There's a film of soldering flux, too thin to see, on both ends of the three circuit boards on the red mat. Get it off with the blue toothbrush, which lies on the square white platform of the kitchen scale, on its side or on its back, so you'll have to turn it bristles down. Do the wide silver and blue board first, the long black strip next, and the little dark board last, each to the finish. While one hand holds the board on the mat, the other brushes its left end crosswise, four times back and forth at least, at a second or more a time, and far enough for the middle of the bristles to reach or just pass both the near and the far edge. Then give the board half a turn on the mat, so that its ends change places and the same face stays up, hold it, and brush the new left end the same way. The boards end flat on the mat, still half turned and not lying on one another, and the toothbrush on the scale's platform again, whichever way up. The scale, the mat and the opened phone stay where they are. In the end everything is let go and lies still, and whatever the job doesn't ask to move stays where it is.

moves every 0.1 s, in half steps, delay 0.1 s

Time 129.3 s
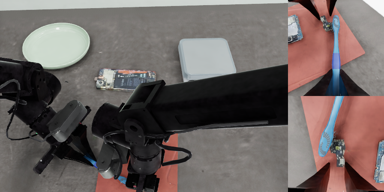C551 R502650314502600497520503598025 L473645325564569468450506413010

R505498516508502499500 L486490501
R512478519508502499500 L490492501
R522460520508502499500 L490494501
R547454516506502499500 L492494501
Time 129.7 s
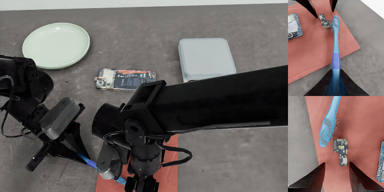C551 R502648315502600497521502598033 L470644325564569468450506414010

R565460510 L494492501
R570470508 L494492501
R568472508 L514486519500490498491
R572470508 L535480537500480498491
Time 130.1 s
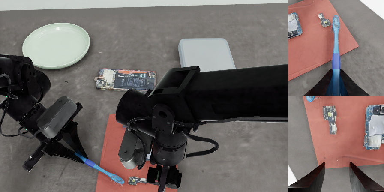C551 R514642316502600498522501598033 L469644325564570468451506413010

R569468510 L546476546500474496491
R569466510502498498515 L550474549499470494491
R572466508502498498515 L552474551497468494491
R570466506502498500508 L550474549499470494491
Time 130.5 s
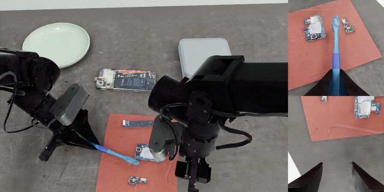C551 R526636317501600499522501597044 L476641333568570478464506407010

R568464504502496498521 L550472550499470494491
R568460504502496498520 L550472552499468494491
R568460504500498498510 L550472550499470494491
R570460504500498498521 L548474552500470496491
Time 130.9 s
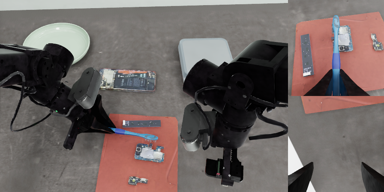C551 R539630318501600499522500597067 L485637341572569491482505402010

R570460502500496500521 L547476554500470496491
R566460502502496500511 L547476554502470496491
R538474499 L551478559502468496491
R514488497 L555480563500468496491
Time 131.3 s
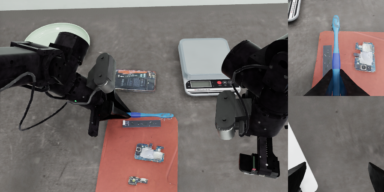C551 R551623319501600500522500597087 L493634350572569503500505400010

R504494498 L545484554500472496491
R504496500 L545488554500472496491
R504496500 L551490561502470496491
R504494500 L545492554502474496491
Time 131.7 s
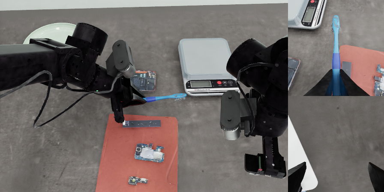C551 R552623319502600499521501598087 L502632359571569516518504402010

R502496500 L547494556502474496491
L551496563502472496491
L547496554502476496491
L547498554502474496491
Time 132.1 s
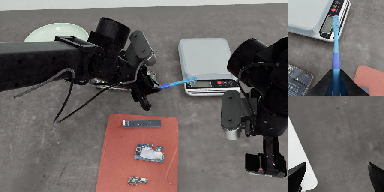C551 R552623319501600500521500598087 L511633368567569527534504406010

L551500563502472496491
L547500556504474496491
L547500554502474496491
L553498561502472496491
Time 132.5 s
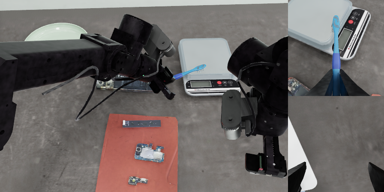C551 R552623319501600500521500598087 L519634377562569537549504413010

L545500554502476496491
L544506552502474498491
L543506554502474498491
L542506548500476498491
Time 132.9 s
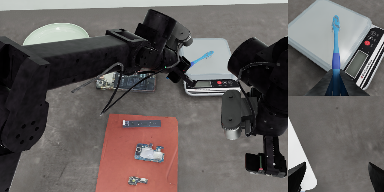C551 R552623319501600500521500598087 L528634387556568547562504421010

L525504530500484498491
L520504528500486498491
L521502532502488498491
L522504528502488498491
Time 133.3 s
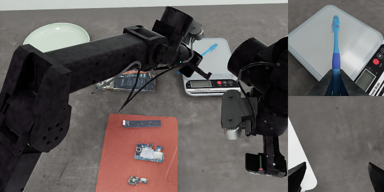C551 R552623319501600500521500598087 L534635392551568553569504428010

L518506522502490498491
L516504519502492498491
L514502519502492498491
L512502519502492498491
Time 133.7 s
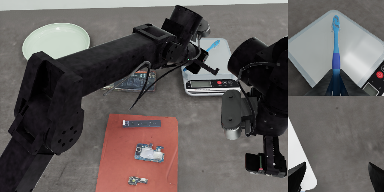C551 R552623319501600500521500598087 L537635395548568555573504432010

L513504517502492500491
L513504517502494500491
L509506513
L505506510
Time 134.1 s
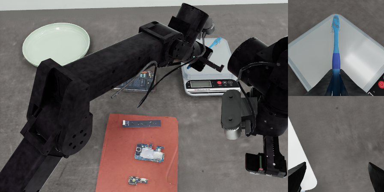C551 R552623319501600500521500598087 L539635397545569557576504435010

L503504508
L503500508
L503500508
L503500508
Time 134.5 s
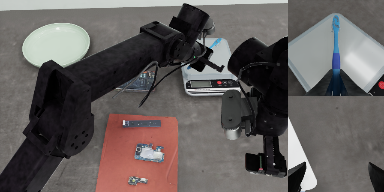C551 R552623319501600500521500598087 L539636397545569557576504435010

L503502506
L502498504
L502498504
hold
